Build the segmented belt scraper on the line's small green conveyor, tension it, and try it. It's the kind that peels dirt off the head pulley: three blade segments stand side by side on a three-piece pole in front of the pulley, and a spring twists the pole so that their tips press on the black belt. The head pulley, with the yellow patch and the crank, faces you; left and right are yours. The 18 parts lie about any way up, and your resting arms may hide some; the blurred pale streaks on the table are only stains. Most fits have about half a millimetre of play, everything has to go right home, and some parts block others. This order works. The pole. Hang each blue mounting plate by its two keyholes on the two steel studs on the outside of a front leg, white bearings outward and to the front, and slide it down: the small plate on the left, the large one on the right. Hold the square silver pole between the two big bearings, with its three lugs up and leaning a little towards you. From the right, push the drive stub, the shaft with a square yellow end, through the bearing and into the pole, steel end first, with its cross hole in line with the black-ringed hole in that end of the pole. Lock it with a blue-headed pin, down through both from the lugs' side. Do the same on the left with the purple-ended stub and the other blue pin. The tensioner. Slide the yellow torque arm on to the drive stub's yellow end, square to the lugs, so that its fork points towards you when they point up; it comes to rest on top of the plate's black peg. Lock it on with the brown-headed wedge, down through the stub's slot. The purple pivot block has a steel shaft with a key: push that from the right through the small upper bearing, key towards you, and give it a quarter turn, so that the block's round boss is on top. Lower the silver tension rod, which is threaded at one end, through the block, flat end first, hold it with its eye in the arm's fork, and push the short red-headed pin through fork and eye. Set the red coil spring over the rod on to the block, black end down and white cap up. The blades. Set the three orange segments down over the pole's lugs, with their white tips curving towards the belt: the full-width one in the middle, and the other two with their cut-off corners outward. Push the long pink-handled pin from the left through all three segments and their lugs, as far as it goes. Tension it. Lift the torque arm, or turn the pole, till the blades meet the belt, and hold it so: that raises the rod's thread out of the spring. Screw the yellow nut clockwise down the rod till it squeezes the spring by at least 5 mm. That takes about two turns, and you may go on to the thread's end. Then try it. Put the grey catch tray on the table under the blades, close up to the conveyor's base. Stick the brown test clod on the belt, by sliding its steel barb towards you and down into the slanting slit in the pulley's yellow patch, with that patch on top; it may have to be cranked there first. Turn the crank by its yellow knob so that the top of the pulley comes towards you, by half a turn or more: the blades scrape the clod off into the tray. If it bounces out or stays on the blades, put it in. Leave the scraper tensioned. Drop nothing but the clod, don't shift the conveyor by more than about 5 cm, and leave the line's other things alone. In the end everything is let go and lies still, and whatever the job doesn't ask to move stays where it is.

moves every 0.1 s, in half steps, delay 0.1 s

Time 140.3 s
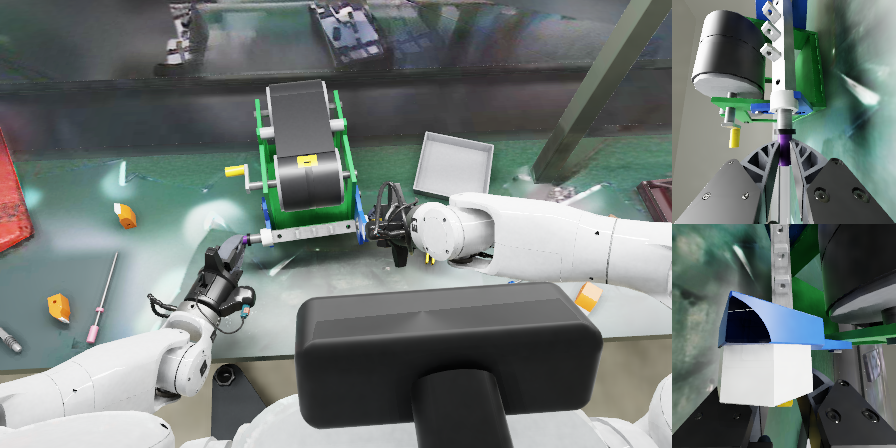C560 R517700365455575548490442581016e606615298 L455699357528520594503598478016e401624258

L510496501
L512498499500502500490
L512500499504502500490
L514500499508502499490
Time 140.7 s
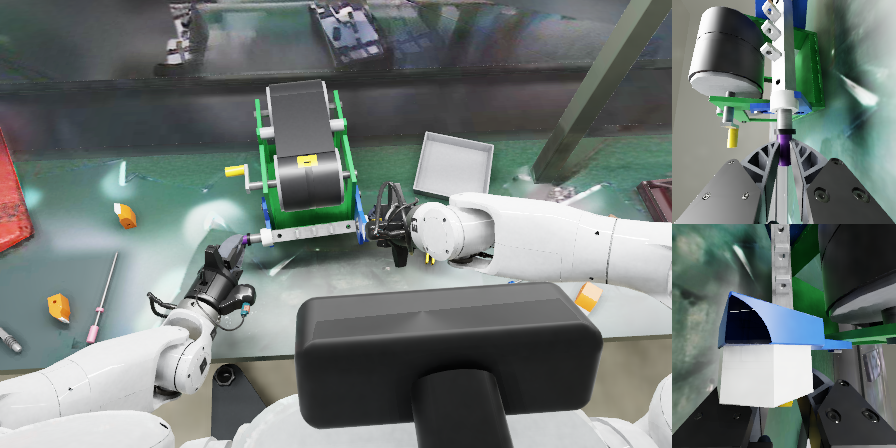C560 R517700365455575548490442581016e606615298 L455699357528522594503597476016e401623258

L514502501508502499490
L516502503508502499490
L514500503
L514500503
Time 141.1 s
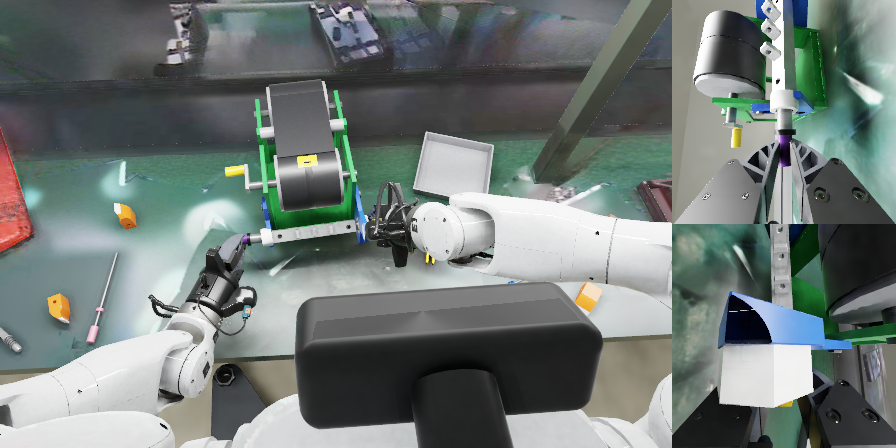C560 R517700365455575548490442581016e606615298 L455699357528517595503598482016e402625258

L514500501498504498490
L514500499494504498490
L514498499494502498490
L514498499
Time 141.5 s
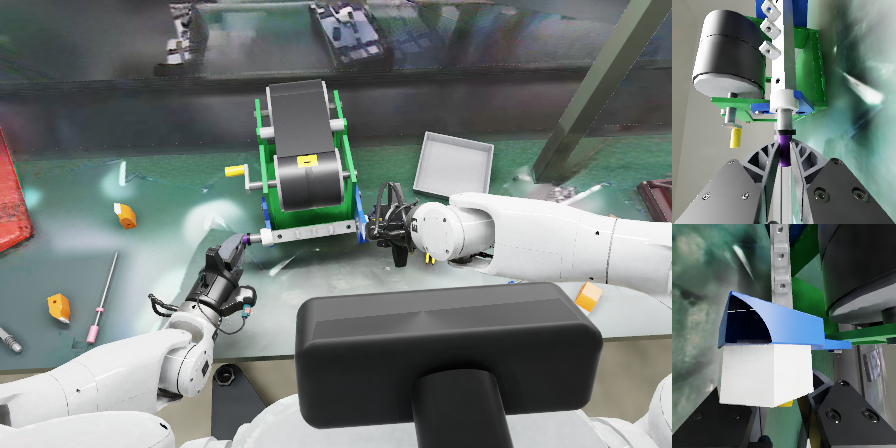C560 R517700365455575548490442581016e606615298 L455699357528518594503598480016e402625258

L516500499
L514500499
L514498499
L514498499
L514500499
L514500499
L514498499
L514498499
L516500499
L516500499
L514498499
L510498499
L508500497
L506500498
L504500496
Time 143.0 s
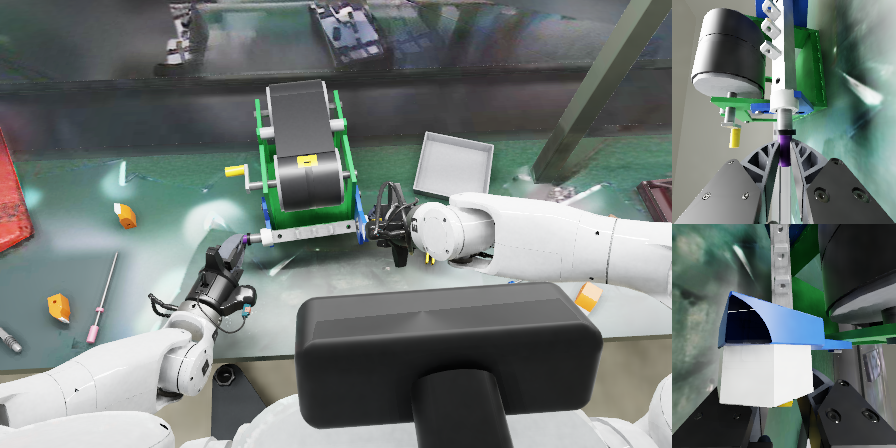C560 R517700365455575548490442581016e606615298 L455699357528519594503598480016e402625258

L500500496
L500498498
L500500498
hold
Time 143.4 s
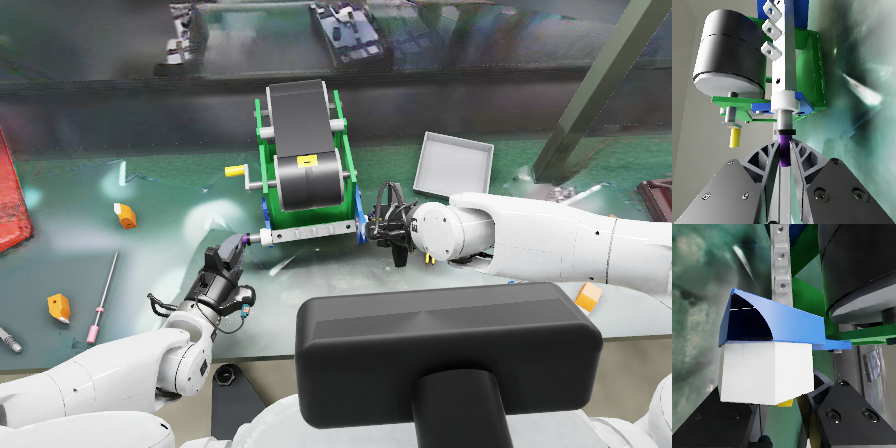C560 R517700365455575548490442581016e606615298 L455699357528519594504598479016e402625258

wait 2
L500500498500496502490
L500500498500490502490
L500500500500492500490
hold
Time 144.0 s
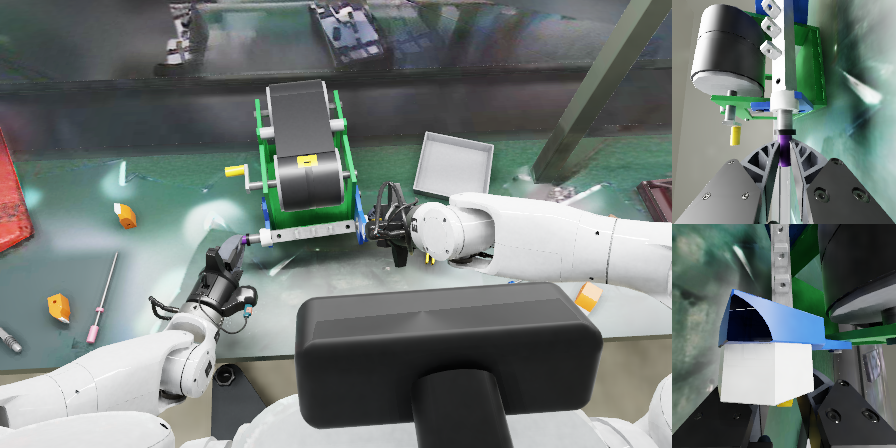C560 R517700365455575548490442581016e606615298 L455699357525519595503598479016e402625257

hold
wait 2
L504498500504500500490
L504496498508500503490
L504500498508500503490
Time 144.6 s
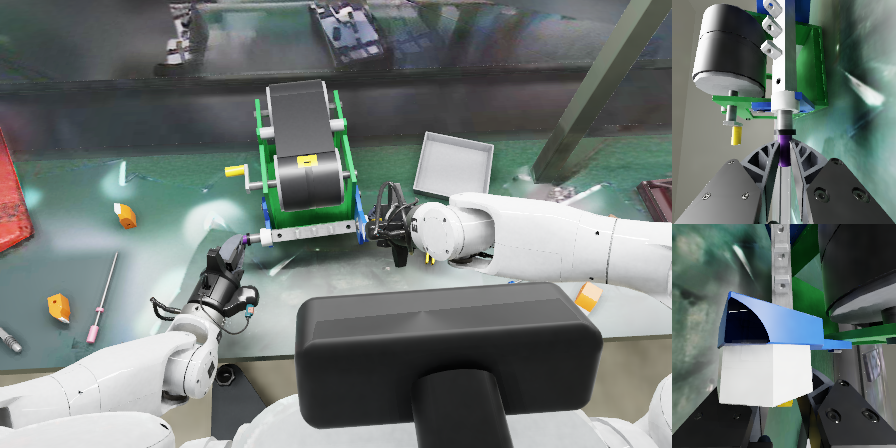C560 R517700365455575548490442581016e606615298 L455698357524517596503598481016e402626257

L506504498
L506504500498500500490
L504504502494500500490
L504502504490500497490
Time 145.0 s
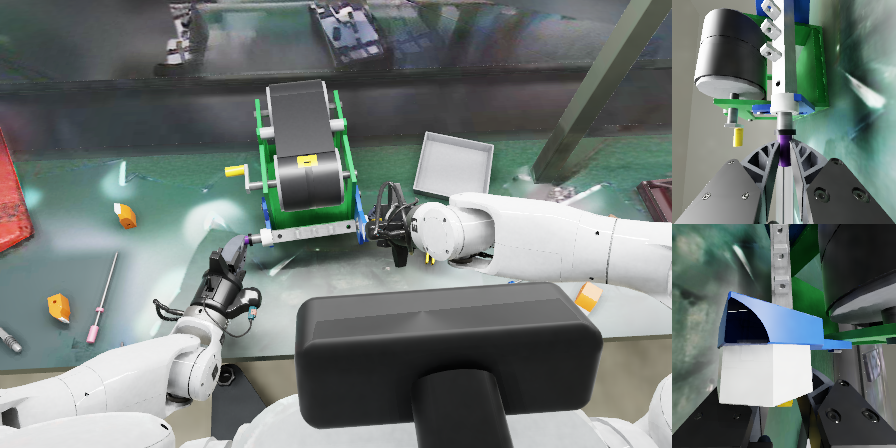C560 R517700365455575548490442581016e606615298 L456699357524516596503599483016e403627258

L502500504488500497490
L500498504490500499490
L502496502490500499490
L502496500
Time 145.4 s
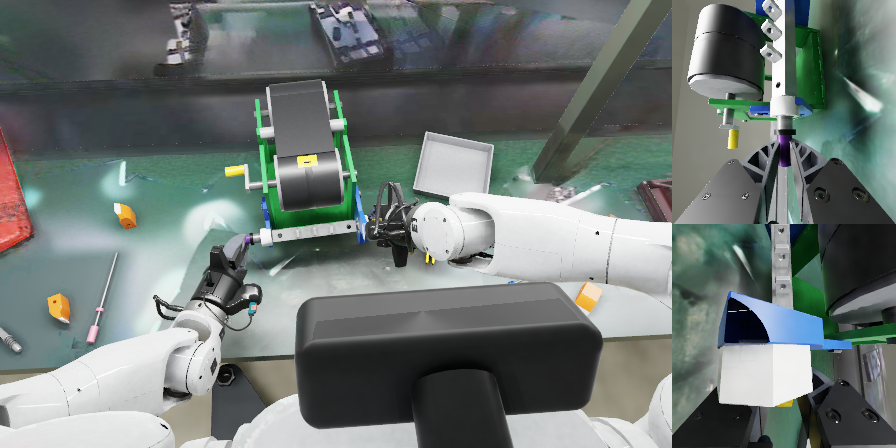C560 R517700365455575548490442581016e606615298 L457699357524522594504597476016e402625258

L504496498500502500490
L506500498506502500490
L506502498510500501490
L508504501510500501490
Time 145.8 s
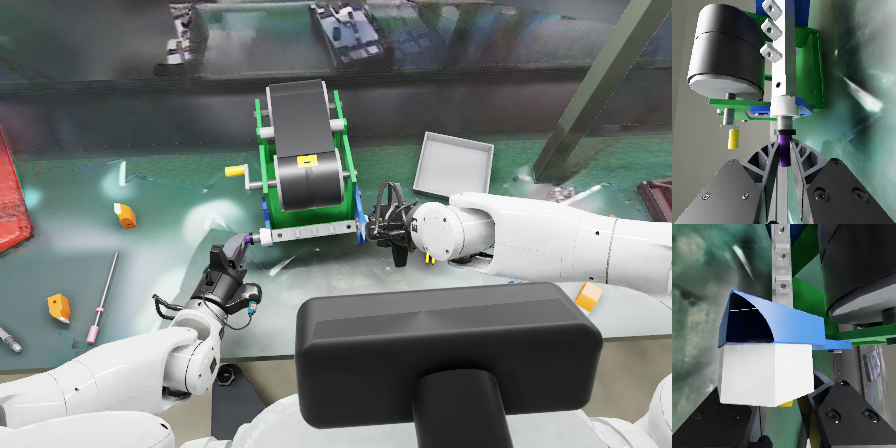C560 R517700365455575548490442581016e606615298 L457698357524521595504597477016e402625258

L506504502512500503490
L504502502508500501490
L502500504504500500490
L500500502496500500490
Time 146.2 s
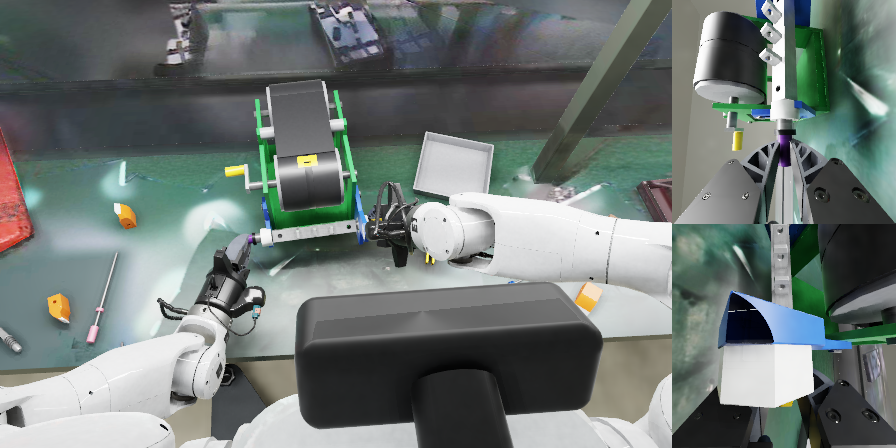C560 R517700365455575548490442581016e606615298 L458699357524515596503599484016e404628258

L500500498490500499490
L498498500492500499490
hold
hold
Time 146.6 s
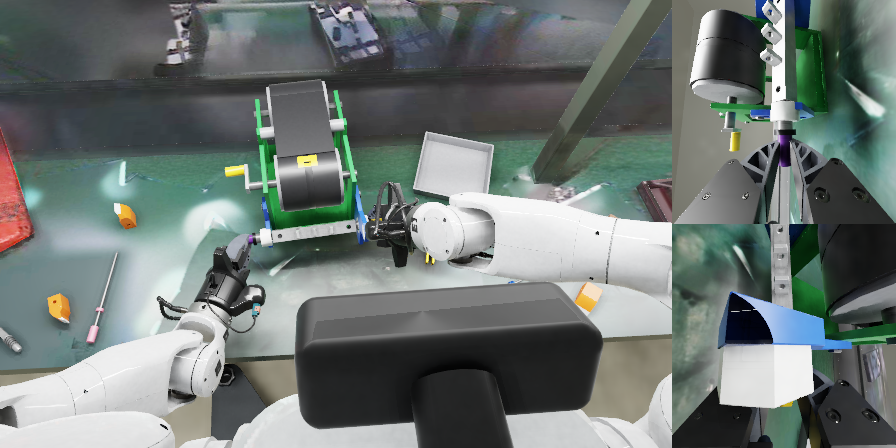C560 R517700365455575548490442581016e606615298 L458699357524519595504598480016e403626258

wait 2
L504500500
L508500501
L512500501
L514500501
L514500501
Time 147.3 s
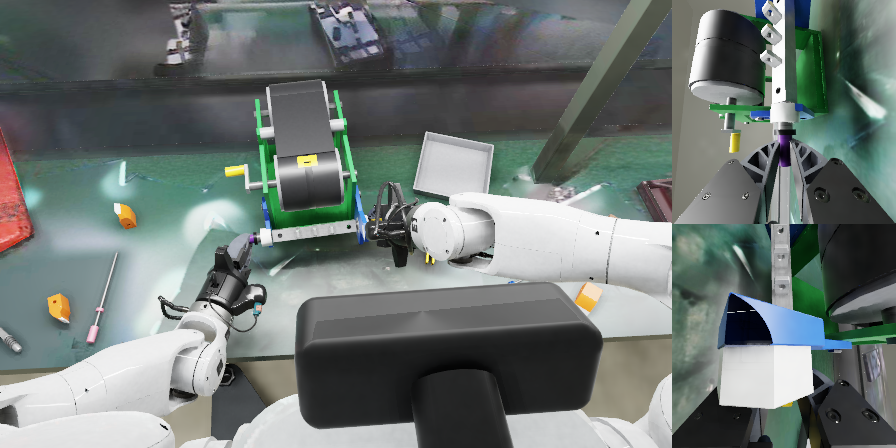C560 R517700365455575548490442581016e606615298 L459699357524519595504598479016e403627258

L512500501
L508500501
L506500500
L506500500
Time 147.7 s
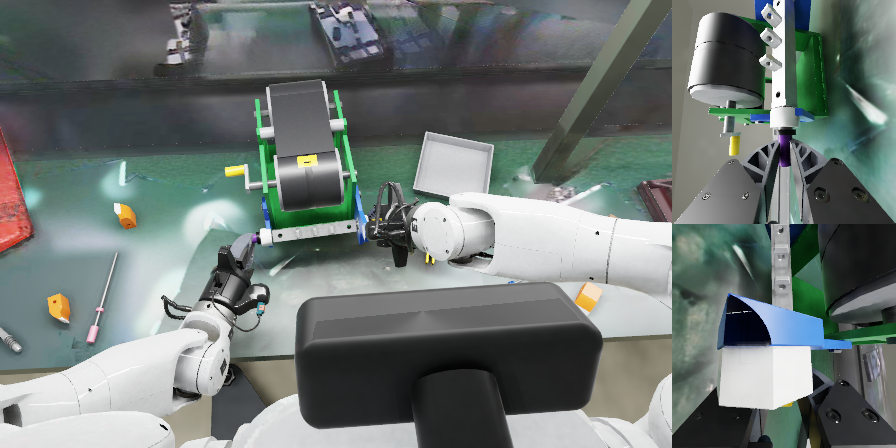C560 R518700366455575548490442581016e606615298 L460699357524519595504598479016e404627258

L506500500
L504500500
L504500500
L504500500
L504500500
L504500500
L504500500
L504500500
L504500500
L504500500
R498500500500500500516 L504500500500502500525
R498500500500500500516 L504500500500502500525
R500500500500500500513 L502500500500500500520
R506502502 L498504498
R508502503 L498504498
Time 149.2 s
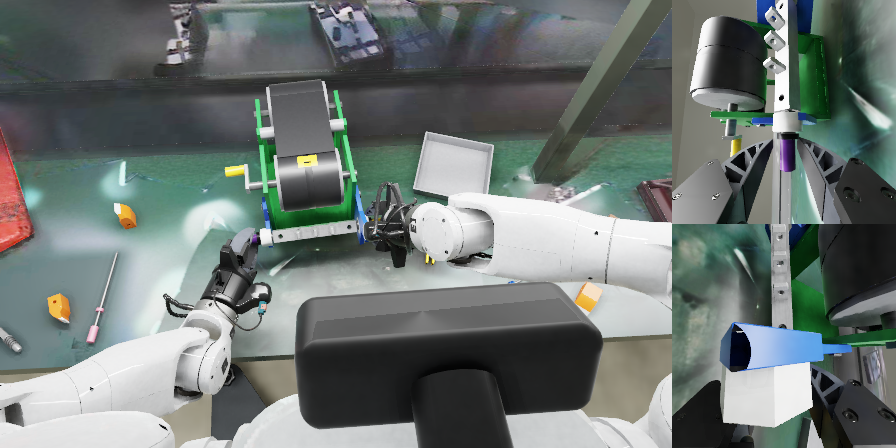C560 R516700365454575548490442581030e606615298 L461698358525518595504598480039e404627259

R508502503 L496504498
R508502503 L496504498
R512496499 L493502487
R516490495 L491500481
R516486495 L492500479
R514490497 L493500483
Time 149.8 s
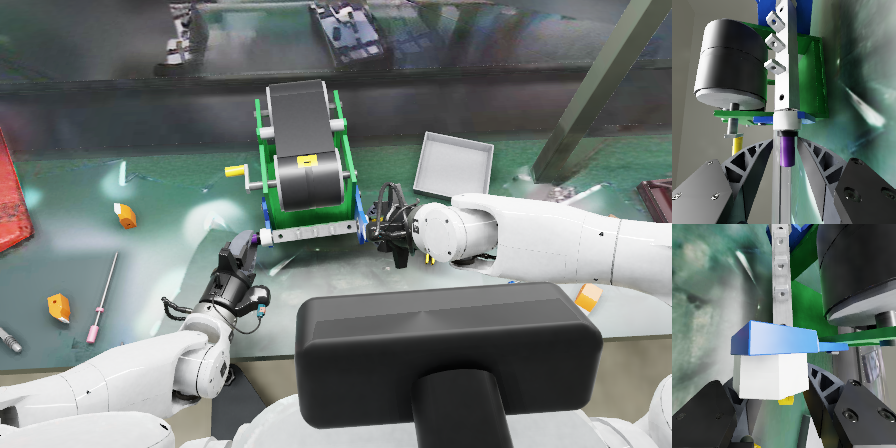C560 R517698364454575548490442581030e607614298 L460698356524519595504598480039e403627258

R512492497 L495500484
R512490497 L495500484
R512490497 L495502484
R512492497 L493500485
